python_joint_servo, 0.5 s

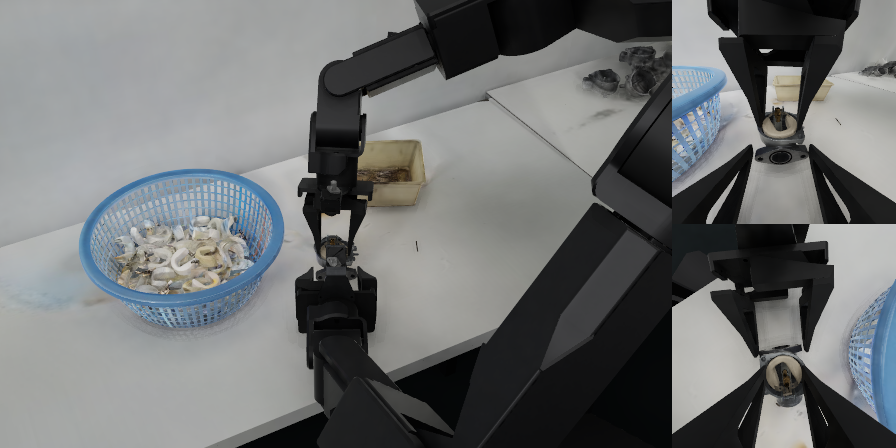R joints -72 -4 101 -43 -37 64 15, 447 102 72, -22 34 -92, 84 55 0, 39. L joints 16 -37 -48 80 32 -19 15, 426 125 45, 62 -77 -15, -78 -63 0, 62. Camera -98 795 839, 48 -61 -64, -79 -62 0
right.servo_j([-1.264, -0.071, 1.771, -0.750, -0.639, 1.123, 0.263])
right.gripper.move(0.039)
left.servo_j([0.285, -0.650, -0.837, 1.388, 0.562, -0.335, 0.258])
left.gripper.move(0.062)

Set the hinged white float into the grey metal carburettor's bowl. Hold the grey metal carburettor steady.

right.servo_j([-1.314, -0.031, 1.755, -0.807, -0.715, 1.157, 0.317])
right.gripper.move(0.049)
left.servo_j([0.288, -0.651, -0.840, 1.397, 0.563, -0.329, 0.232])
left.gripper.move(0.075)
